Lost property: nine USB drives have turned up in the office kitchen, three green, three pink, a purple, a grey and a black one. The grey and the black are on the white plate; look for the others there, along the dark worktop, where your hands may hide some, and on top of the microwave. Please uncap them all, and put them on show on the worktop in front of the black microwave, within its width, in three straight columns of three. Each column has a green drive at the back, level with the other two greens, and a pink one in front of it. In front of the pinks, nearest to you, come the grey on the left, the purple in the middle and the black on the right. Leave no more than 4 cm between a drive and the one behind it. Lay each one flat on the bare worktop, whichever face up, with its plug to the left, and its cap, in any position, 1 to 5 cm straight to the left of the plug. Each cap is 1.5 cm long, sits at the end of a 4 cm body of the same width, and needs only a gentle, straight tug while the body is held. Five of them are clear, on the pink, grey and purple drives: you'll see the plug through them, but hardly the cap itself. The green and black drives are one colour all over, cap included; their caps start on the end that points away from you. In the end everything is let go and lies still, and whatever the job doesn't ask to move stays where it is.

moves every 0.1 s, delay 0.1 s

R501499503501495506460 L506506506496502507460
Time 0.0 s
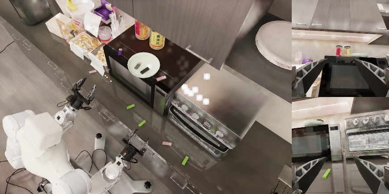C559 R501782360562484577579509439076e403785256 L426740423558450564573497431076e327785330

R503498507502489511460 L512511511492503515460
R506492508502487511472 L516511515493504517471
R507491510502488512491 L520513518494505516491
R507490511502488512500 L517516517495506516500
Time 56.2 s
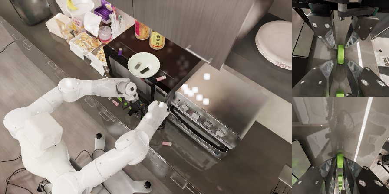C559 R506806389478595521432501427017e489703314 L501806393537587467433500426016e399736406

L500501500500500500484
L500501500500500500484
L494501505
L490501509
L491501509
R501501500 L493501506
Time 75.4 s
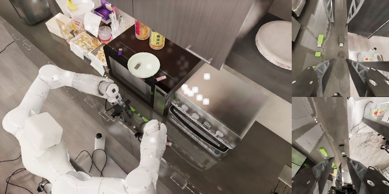C559 R495793373470585542417499444031e498702275 L477800388537587467433500426032e376723418

R502469509501512500500 L498498505
R501470509501511500500 L498498506
R501466509501514501500 L497498506
R500469509501512500500 L498498506
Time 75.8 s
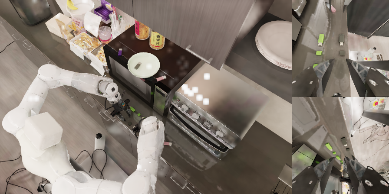C559 R496780376479585548407498462028e497699271 L476799390537587467433501426032e375723418

R500470509501512500500 L498498506
R501467509500514501500e498497495 L498498507
R501470509501511500500e498496497 L498499507
R500469510501511500500 L498500506
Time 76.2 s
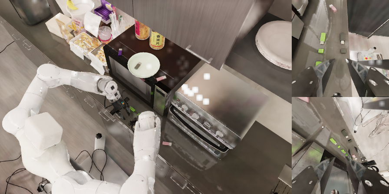C559 R497768379487585551402498480028e496697269 L475799392537587467433501426032e374722419

R501467509500514500500 L497499507
R500469509501511500500 L498499506
R500471509501511500500 L498499506
R502468510500514500500e488473508 L497499506
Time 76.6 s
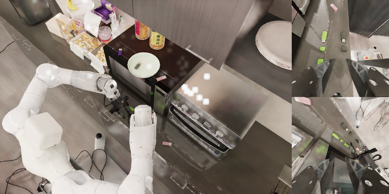C559 R498757382497585553400497499028e494692269 L474799394537586466432500426032e373722419

R502470509501512500500e486470508 L498499507
R507471509501513499500 L498500507
R508470511500515500500 L498500507
R505471511500511500500 L498500506
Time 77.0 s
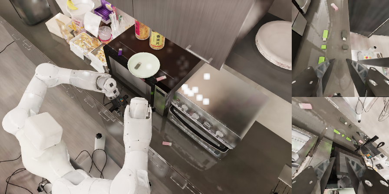C559 R499744387507585553402496519028e489682273 L473799396537587466433500426032e372721419

R507472512500512500500 L498499506
R509471514500515500500e476471519 L497500507
R507473513501512499500e477474516 L498500507
R511474512500513499500 L498500506
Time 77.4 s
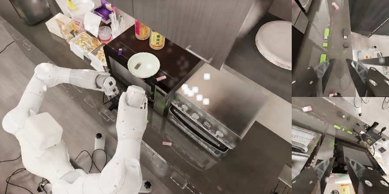C559 R501733392515585551407495536028e481673281 L472799399537587467433501426032e371721419

R512473516500516500500 L498499507
R510474516501512500500 L498500506
R512478516501514500500 L498500507
R515479519501518500500 L497501508
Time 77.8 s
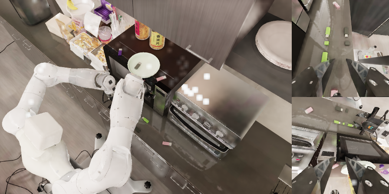C559 R505724398525585547417494555028e473667290 L471798401537586466432500426032e370721419

R515481522501519499500 L496501510
R517487522501520500500 L496501509
R517495522500520501500 L497500509
R518498522501520500500 L497500509
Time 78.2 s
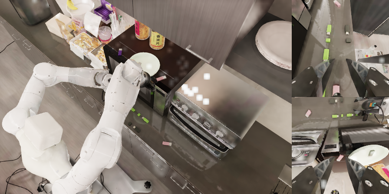C559 R511718406537585538436493577028e466666304 L470799404537586466432501426032e369721420

R511500513501511500500e500512523 L498500506
R508503511500509500500e502514520 L498501505
R509504514501512501500 L498501505
R506507516501511501500 L498501506
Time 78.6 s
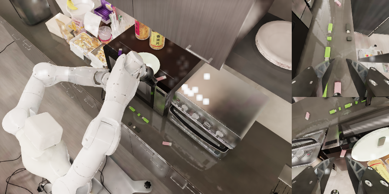C559 R516719412544584531452493587028e465671315 L469799406537586467433501426032e369721420

R505503509501506501500 L499500504
R505502507501505500500 L499500503e499505500
R505503506500507500500 L499500503e499505500
R503505507500506501500 L500500503
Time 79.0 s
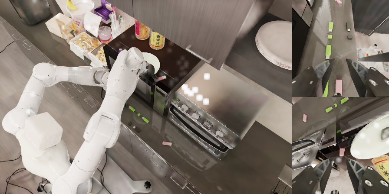C559 R518720415547584527461492592028e463676323 L469799408537587467432501426032e368722420

R504504507501505501500 L500500503
R505503506501505500500 L499500502
R504503506500505500500 L499500502
R503503505500505500500 L499500502
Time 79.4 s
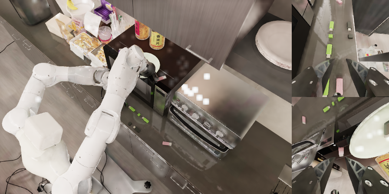C559 R520722417548584524468492594028e462681328 L468799409537587467433501426032e368722420

R501502504
R500501502
hold
hold
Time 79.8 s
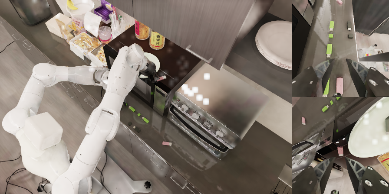C559 R521722418549584523470491595028e462684331 L468799409537587467433501426032e368722420

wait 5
R500509500500497501500
R500516501500495501500
R501511499
R501508500500497500500
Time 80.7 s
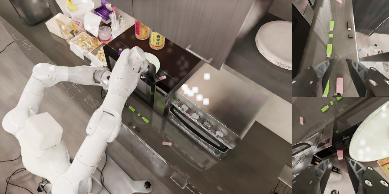C559 R520727418547585525466491594028e463683329 L468799409537587467433501426032e368722420

R503508502500496499500
R504508501500497500500
R501505501
R503505500
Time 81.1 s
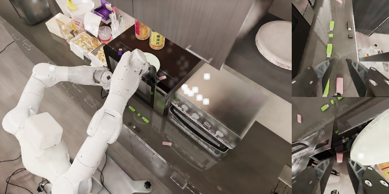C559 R521729419546585527462491592028e464683328 L468799409537587467433501426032e368722420

R504506502
R505507502
R503506502
R502505502
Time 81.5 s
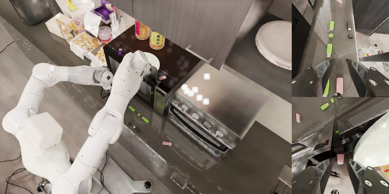C559 R523732419546585527462491592028e465684328 L468799409537587467433501426032e368722420

R501503502500499499472
R500502501500500500472
R499502501500500500482
R499502501500500500482
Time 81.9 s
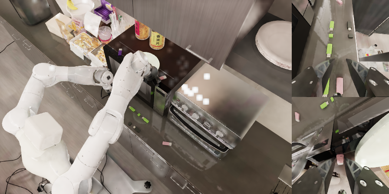C559 R523732420546584527462491592018e465684328 L468799409537587467433501426032e368722420

R499502501500500500482
R499502500
R499502500
R499502500
R499502500
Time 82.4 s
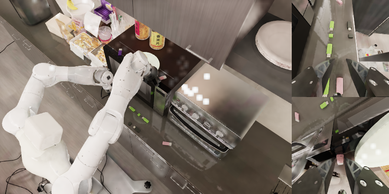C559 R523732420547584527463491592018e465684328 L468799409537587467433501426032e368722420

R499502500
R499502500
R499502500
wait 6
R494493497498498501490 L501500500
R488484493498496501490
R482477488497490501490
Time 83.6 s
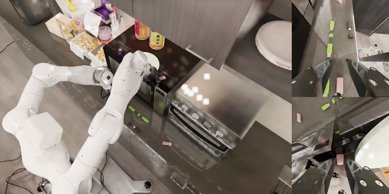C559 R521731418545586526460493591018e465682326 L468799409538587467433501426032e368722420

R480474484495485502490
R478478481495484502490
R476482480495484502490
R475489480496483502490
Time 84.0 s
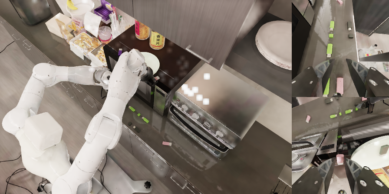C559 R511724410535590528440499580018e466674317 L468799409537587467433501426032e368722420

R474496481497483502490e515490470
R475506481496483502490e520497471
R473512485497482503490
R475519488497482503490
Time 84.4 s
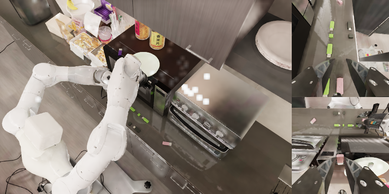C559 R501727402524592530421501562018e472671306 L468799409537587467433501426032e368722420

R479521489498483502490
R481525491498483502490
R482527492498482503490
R484528494499482503490e495492492
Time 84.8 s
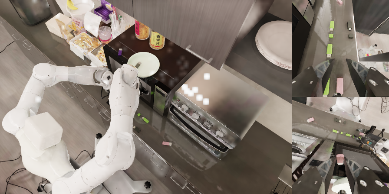C559 R492738398513594532408500539018e478673300 L468799409537587467433501426032e368722420

R486528494499482502490
R493530493499481500490
R492532495499482502490
R491532499501483503490
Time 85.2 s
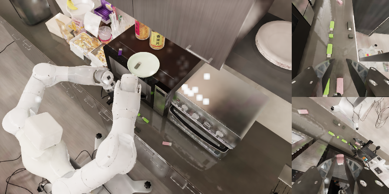C559 R487751396502595532401497512018e480675298 L468799409537587467433501426032e368722420

R491531501502483502490
R492531503502483502490e514519502
R492531505503483503490e507513506
R497532503503483502490
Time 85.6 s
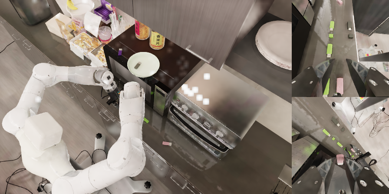C559 R483764397490593534401494486018e487684298 L468799409537587467433501426032e368722420

R498534502503483501490
R498532504504484501490
R498532504504484502490e503513511
R498533504504484501490e503515512
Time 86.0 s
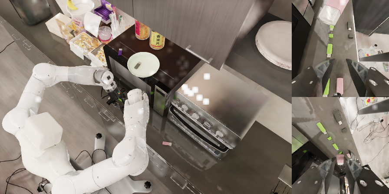C559 R480778399477591535409493460018e490691302 L468799409537587467433501426032e368722420

R500533503505484500490
R498533504506484501490
R499531504505486501490
R500519503503492501490
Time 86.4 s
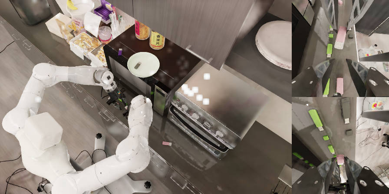C559 R477792400468588535421496438018e491698306 L468799409537587467433501426032e368722420

R501515504503493500490
R500515506505491500490
R500516504504493500490
R502512503503495500490
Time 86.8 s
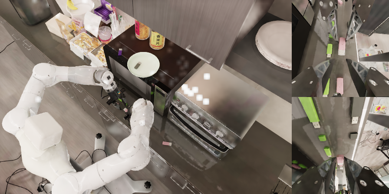C559 R476799401463586535429498430018e492703309 L468799409537587467433501426032e368722420

R503506503502497500490
R503505503
R502504504501499499490
R501505505
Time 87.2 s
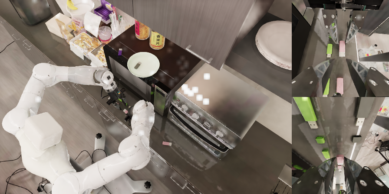C559 R475802401461585535432499427018e492706310 L468799409537587467433501426032e368722420

R502505505
R502505505501500499490
R502505505502499499490
R503502505
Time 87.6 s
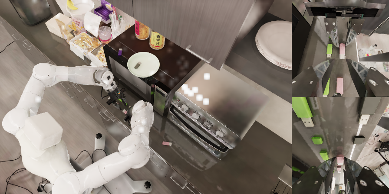C559 R474805402460585535433499426018e492707312 L468799409537587467433501426032e368722420

R504500503
R504498503
R504498503
R504498503
R504498503
R504498503
R504498503
R503498503
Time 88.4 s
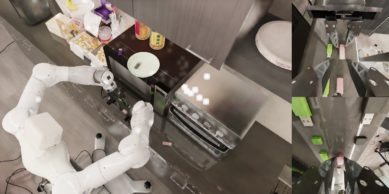C559 R474805402461585536433500426018e492708312 L468799409537587467433501426032e368722420

R502498502
R501499501
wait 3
R502499500 L503507497
R503499500 L507515493499500501500
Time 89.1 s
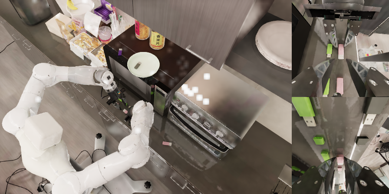C559 R475805403461585536433500426018e492708312 L469800409538587467433501426032e369723420

R504500499 L507515493
R504500498 L505511496
R503501498 L502508499
R501501499 L501507499
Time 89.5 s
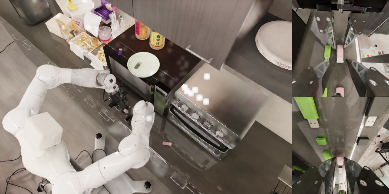C559 R476804403461585536433501426018e492708312 L471805406537586466433499426032e372725419

L501504500500500500467
R500501498 L500502500500500500467
L498501500500500500482
L498501500500500500483
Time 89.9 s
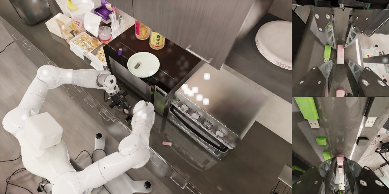C559 R476804403461585536433501426018e492708312 L472806406537586466433500426018e372725419

L499501500500500501483
L494501504
L489501508
L490501508
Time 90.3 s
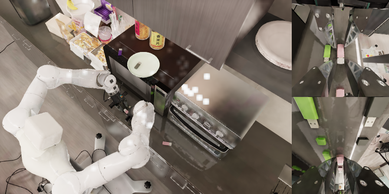C559 R476805402461585536433500426018e492708312 L470806407537586466433499426018e371725419

R501501500 L492501507
R500502500 L493501506
R499502500 L493502508
R499503500 L493502506
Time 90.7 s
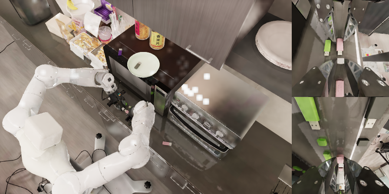C559 R476805402461585536432501426018e492708312 L467806409537586465433499426018e369725420

R499502500 L493501507
R498502500 L493501507
R498502500 L495501505
R498502500 L497501503
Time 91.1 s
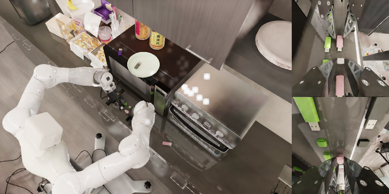C559 R477805402461585536432501426018e492708312 L465806412537586466433499426018e367725420

L498501501
L499501501
L499501502
L499501502
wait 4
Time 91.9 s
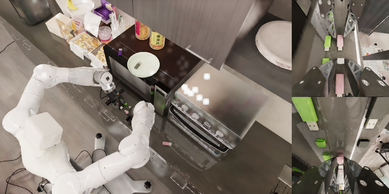C559 R476806402461585536433500426018e492708312 L465807412537587466433499426018e367725420

hold
R500500500500500500515 L500500501500500500516
R500500500500500500515 L500500500500500500516
R500500500500500500512 L500500500500500500512
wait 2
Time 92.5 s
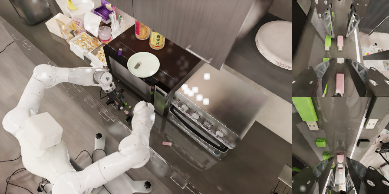C559 R476806402461585536433500426032e492708311 L465807412537587466433499426032e367724420

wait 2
R505492495 L498489501
R510484491499500499500 L496479503500500499500
R518481485498497493500 L503480499499500498500
R521484481497495488500 L510487491498500498500
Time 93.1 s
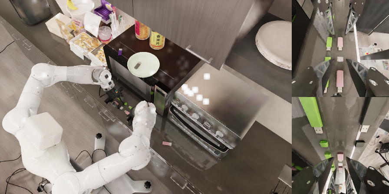C559 R480801399464587534434502425032e492704309 L465801413538586466433500426032e366723420

R523488478496495487500 L513492487498500498500
R524491476495494487500 L513494487498500498500
R524492476495494488500 L513497487498500498500
R525493477495495488500 L513498487
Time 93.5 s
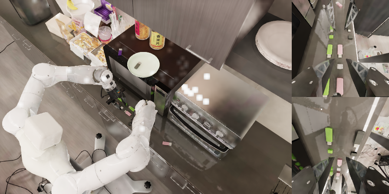C559 R490798390479594526442509419032e491696306 L470799408540584463433500426032e368723420

R525495476495495488500 L513498488498500498500
R524495476494494488500 L513497487498500498500
R524496475494494488500 L513499488498500498500
R524497476494494488500 L514499487
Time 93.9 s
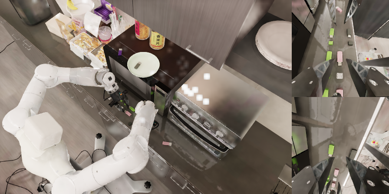C559 R501796380495598517451513414032e489690303 L475798403542582462433500426032e371724419

R525499476494494488500 L513500488498500498500
R525500476494494488500e498493495 L513500488e507510498
R524501476493495489500e498495496 L513501488498500498500e508511498
R523502476493495489500 L514500487498500498500
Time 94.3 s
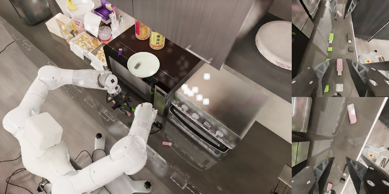C559 R512796370511599508461512409032e487686302 L480799398544581460432500426032e374727418

R524503477492494489500 L513500489498500498500
R524504477492494489500 L513501488
R514502486496497494500 L508501493
R512502487496498495500 L507500493498500499500
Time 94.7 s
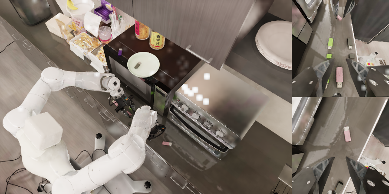C559 R520798362524597500470508405032e486685303 L484799394545579459432500427032e377729417

R515502486495497493500 L508501494
R514503485495497493500 L508501492499500498500
R508501492497498496500 L506500495
R507500493498498497500 L504500495
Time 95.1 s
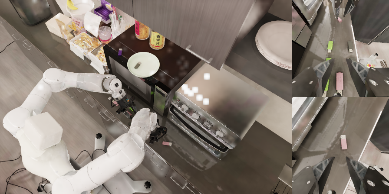C559 R525799357532595495474504404032e485684304 L487800392546578458432500426032e379730417

R508500493498498497500 L505500495
R507501492497499497500 L504500495498500500500
R506501494498499497500 L503500497
R505501494498499497500 L504500497
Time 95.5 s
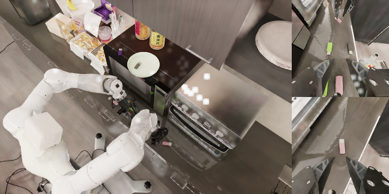C559 R528799355537593494477503403032e485684304 L488800391546577457432500426032e380730416

R505502494498499498500 L504499496
R505501495498499498500 L503500496499500499500
R504501494498499498500 L503500497
R502501497 L502500498
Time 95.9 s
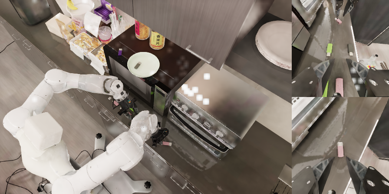C559 R531799353540591492478500402032e484684305 L489800390547577456432500426032e381731416

L502499498
L501499499
L501499499
L501499499
L501499499
L501499498
L501499499
L500499499
hold
R504508499500497500500
R508516498500494500500
R507516496499497501500
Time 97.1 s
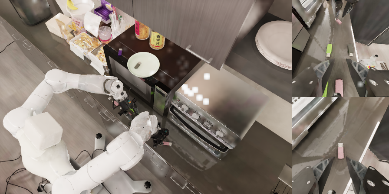C559 R532803352540591493483500401032e485685306 L489800389547577456432500427032e381731416

R506512497
R505507499
R503505499
R501502500501500500467
